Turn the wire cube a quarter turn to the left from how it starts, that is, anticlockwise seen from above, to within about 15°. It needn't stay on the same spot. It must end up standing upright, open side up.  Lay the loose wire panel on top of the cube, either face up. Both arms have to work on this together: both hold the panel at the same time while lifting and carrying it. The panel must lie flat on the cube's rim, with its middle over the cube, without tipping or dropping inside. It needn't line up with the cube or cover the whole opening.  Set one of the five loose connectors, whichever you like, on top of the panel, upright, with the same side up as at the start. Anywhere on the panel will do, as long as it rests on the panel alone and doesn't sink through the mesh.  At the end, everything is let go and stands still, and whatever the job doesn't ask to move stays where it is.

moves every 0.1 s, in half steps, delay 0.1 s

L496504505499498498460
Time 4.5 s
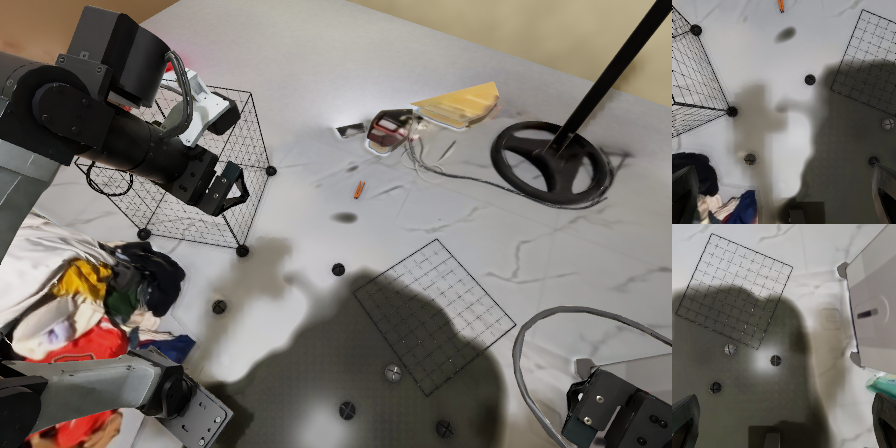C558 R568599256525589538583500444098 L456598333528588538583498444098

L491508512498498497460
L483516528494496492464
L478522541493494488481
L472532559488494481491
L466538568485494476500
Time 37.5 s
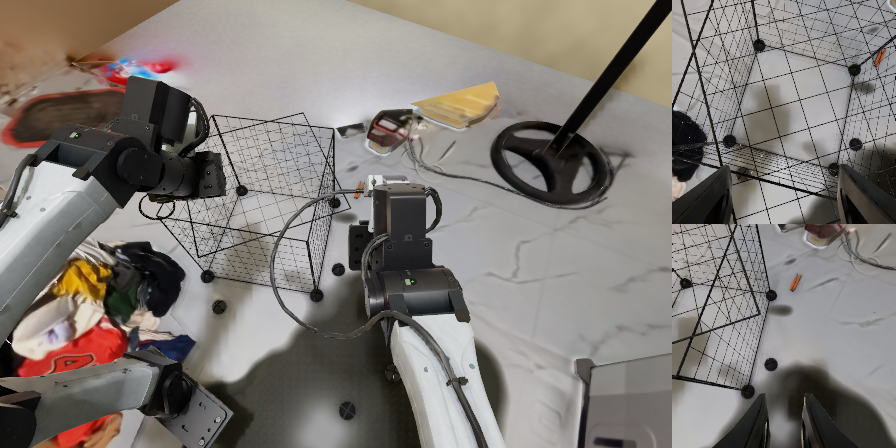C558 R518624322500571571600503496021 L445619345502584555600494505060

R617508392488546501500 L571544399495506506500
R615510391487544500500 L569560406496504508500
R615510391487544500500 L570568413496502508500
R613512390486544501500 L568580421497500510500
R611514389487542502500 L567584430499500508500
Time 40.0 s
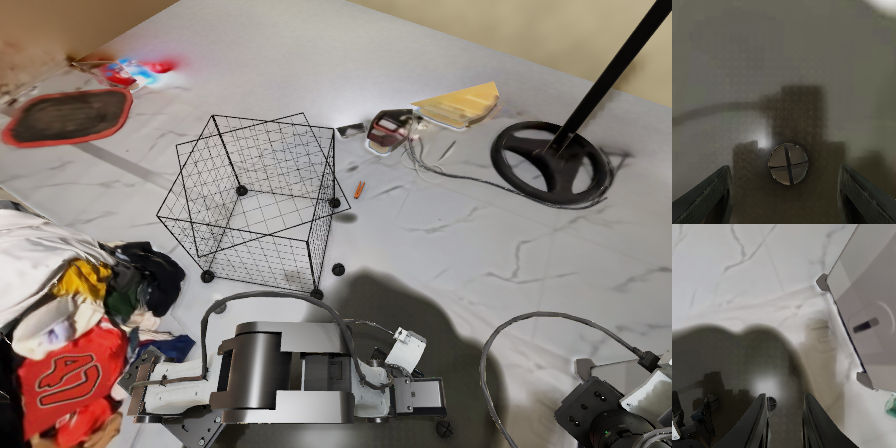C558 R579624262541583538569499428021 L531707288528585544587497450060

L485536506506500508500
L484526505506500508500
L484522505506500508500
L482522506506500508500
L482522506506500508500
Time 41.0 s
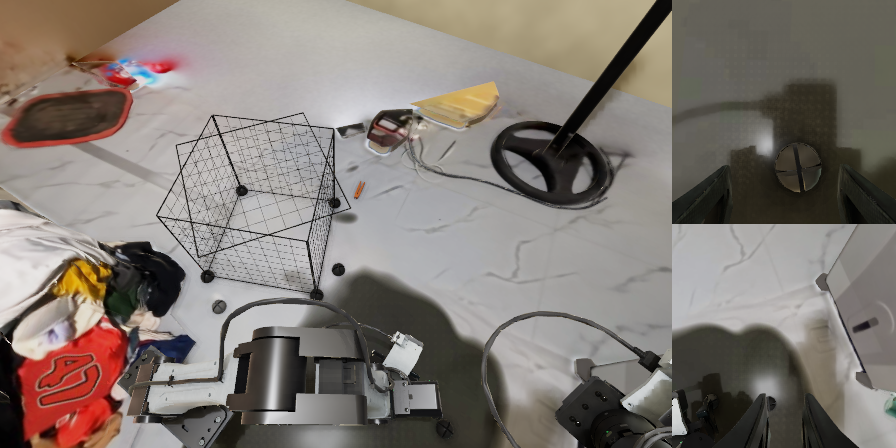C558 R579624262541583538569499428021 L530711289526585546587501450060

hold
hold
hold
hold
L502512493
L506524488
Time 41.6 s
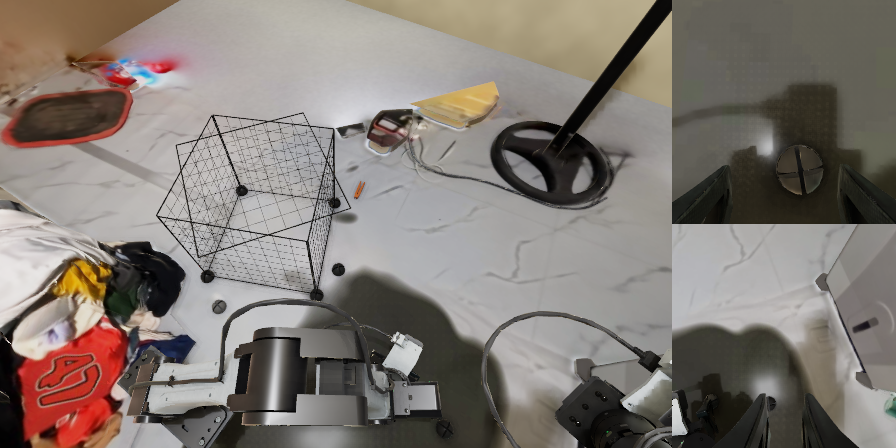C558 R579624262541583538569499428021 L530711289526585546587501450060

L510536487
L514536489
L515530494
L514524495
L513518498499496496500
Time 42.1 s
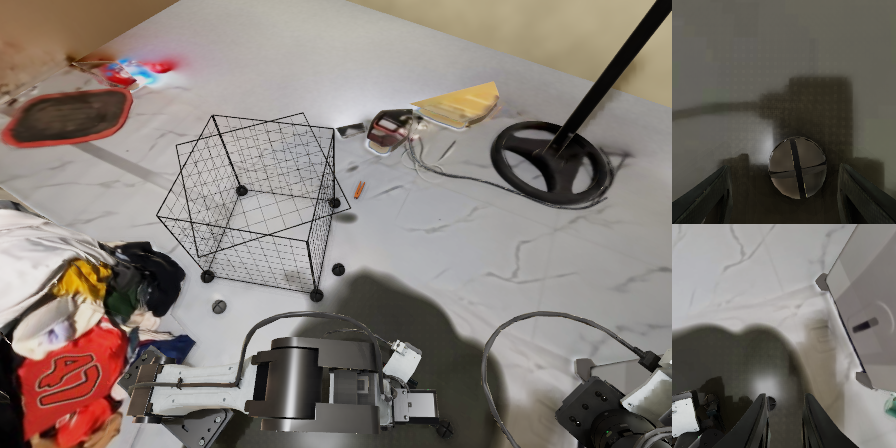C558 R579624262541583538569499428021 L530720286525585546585503448060

L513514498499496496500
L512512499499496496500
L510512497498496494500
L509512498498496494500
L507512500498496497500
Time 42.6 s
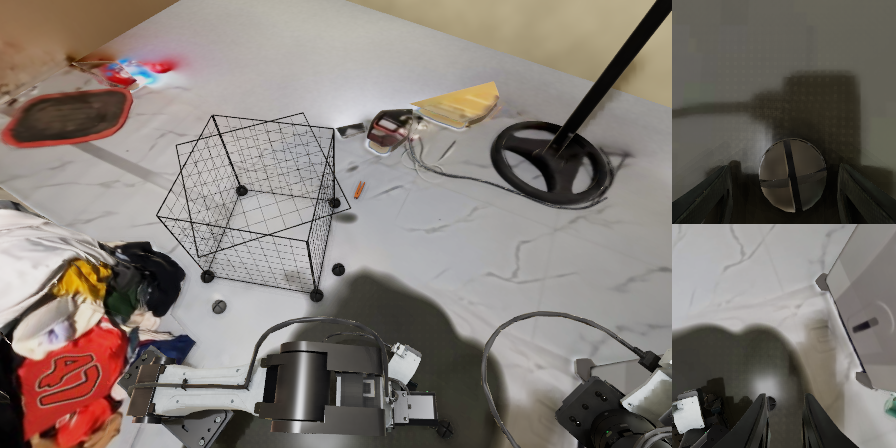C558 R579624262541583538569499428021 L531723286525585546586503448060

L507506500
L506504498
L502504499
L502504499
L502504499
L502504499
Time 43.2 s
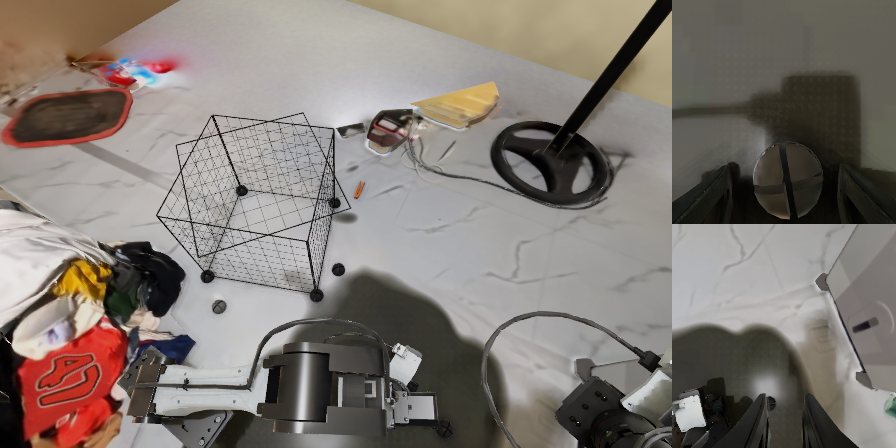C558 R579624262541583538569499428021 L532724286526584547586502449060

L500504497497496500495
L499504498497498500495
L497504500498500501490
L496504498498500501490
L496504498498500501490
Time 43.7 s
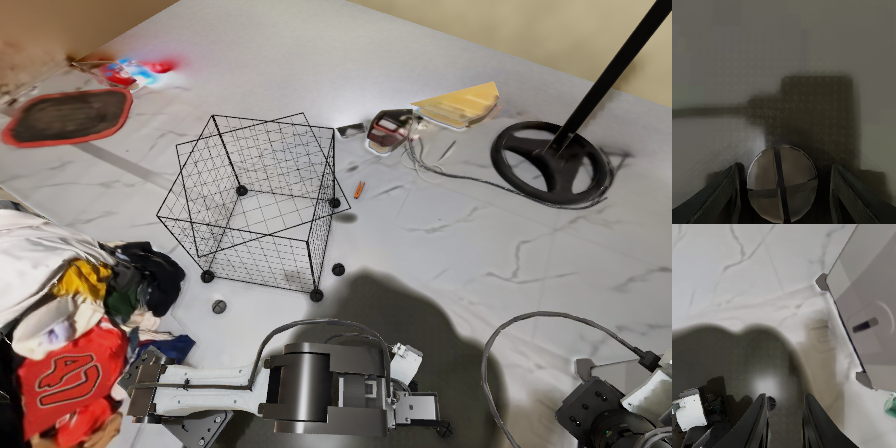C558 R579624262541583538569499428021 L532724286526584547587501450048

L494504499498500501490
L496502498498500501490
L494502499500500503490
L494502499500500503490
L497502500500500500495
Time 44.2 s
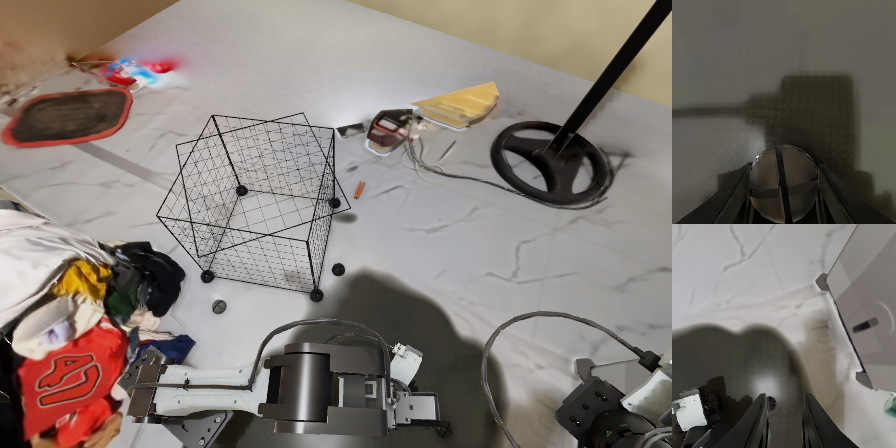C558 R579624262541583538569499428021 L532724286527584547587500450037

L497502500500500500495
L497502500498500501495
L496502501500500503505
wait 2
L499494498
L499484498
L499460498
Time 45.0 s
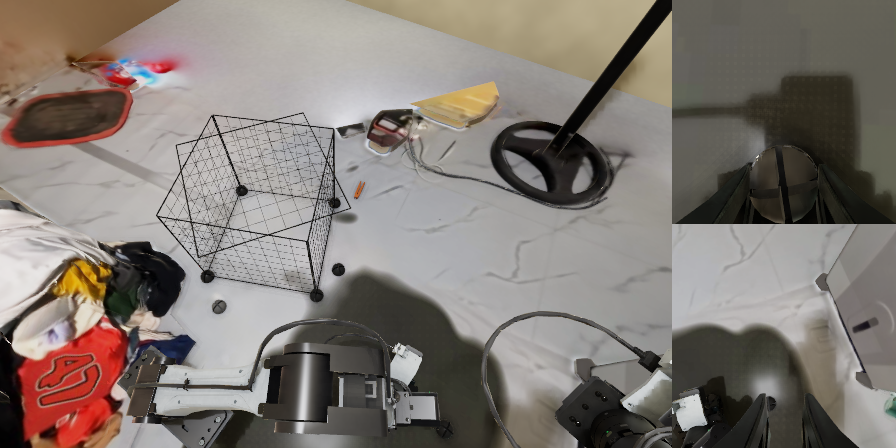C558 R579624262541583538569499428021 L532724286526585547587501451037

L500438500
L498402504
L506368511500500487500
L504342519501500482500
L493334528502498483500
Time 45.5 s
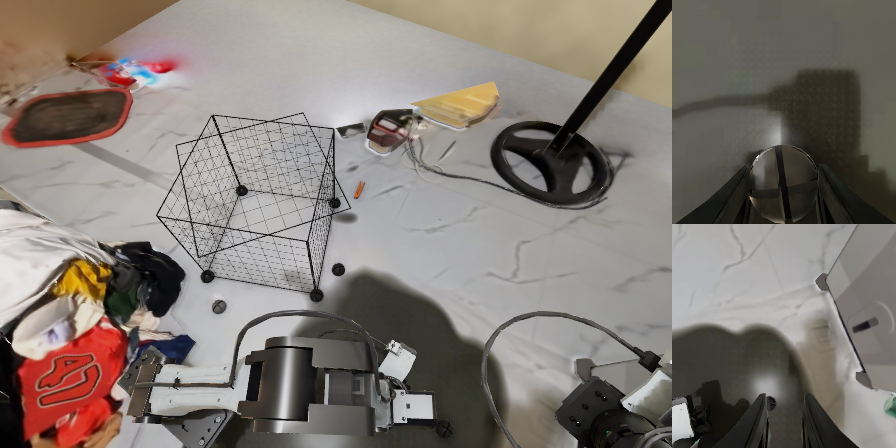C558 R579624262541583538569499428021 L526711286522587545587504450037

L473342538503498488500
L464350542503498488500
L460354543504500489500
L457356542504500489500
L456356541504500489500
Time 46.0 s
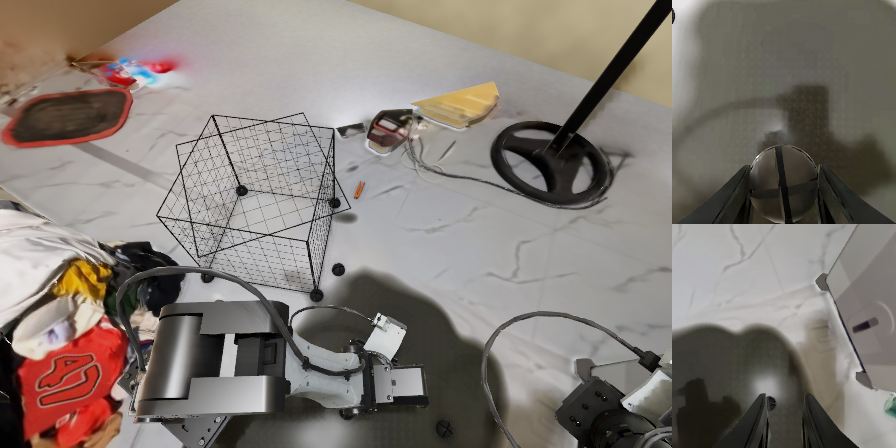C558 R579624262541583538569499428021 L514684293520587546588504453037

L456358541504500489500
L454360542504500489500
L452364543504500489500
L448368547504500489500
L448368547504502489500
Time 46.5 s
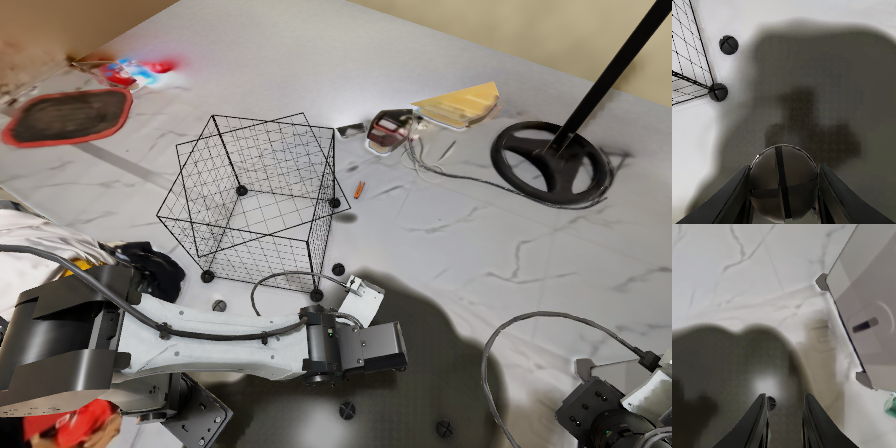C558 R579624262541583538569499428021 L501660300519587546590504456037

L450368553506502488500
L457362560506502485500
L460362570508504484500
L458368577508504484500
L452382586508506487500
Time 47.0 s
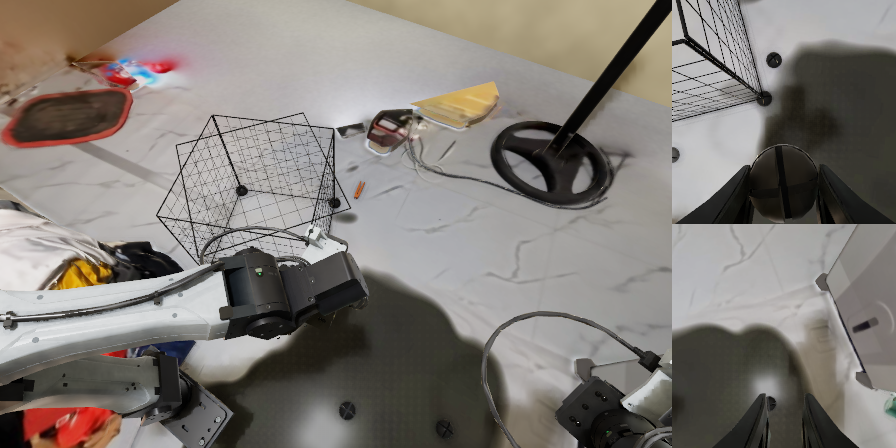C558 R579624262541583538569499428021 L487639312517588545592503460037

L451394594509508488500
L451418604508510491500
L453436610510512493500
L459460616510514493500
L467478622511514494500
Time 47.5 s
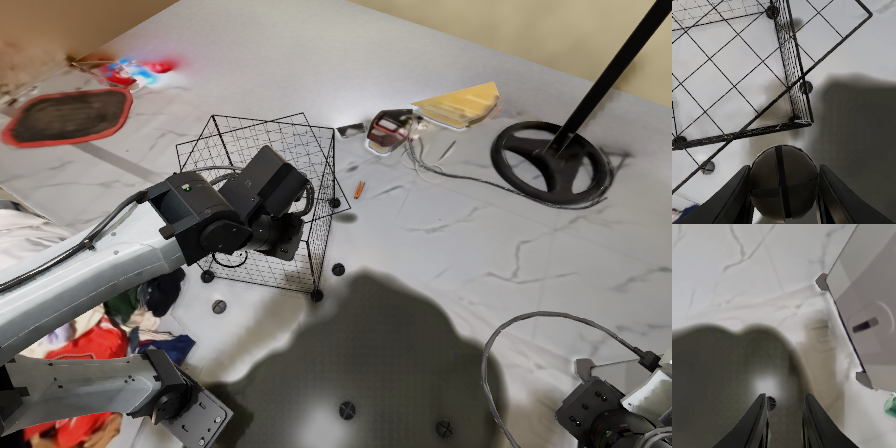C558 R579624262541583538569499428021 L473629335516587546594500466037

L472488616509516496500
L476488611509514496500
L483484600511514494500
L485482594514512495500
L491484572514512495500
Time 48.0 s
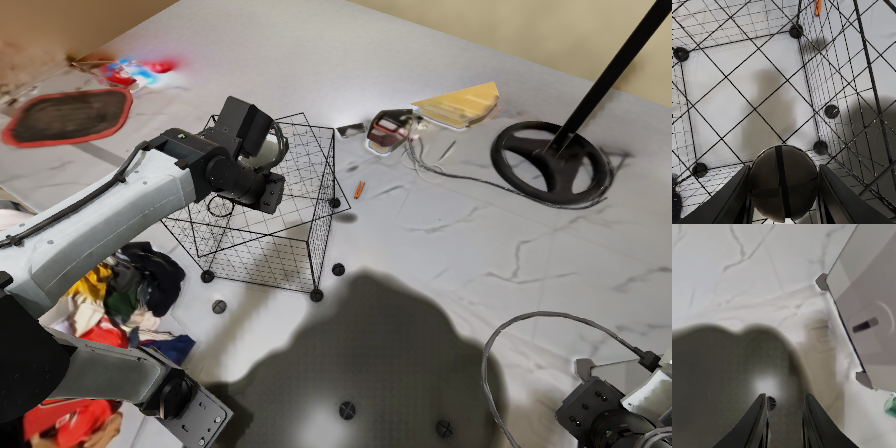C558 R579624262541583538569499428021 L466635356517588543594499465037

L494484559514510495500
L502482539514508495500
L504480529516506495500
L506478521515504496500
L501486512510504497500
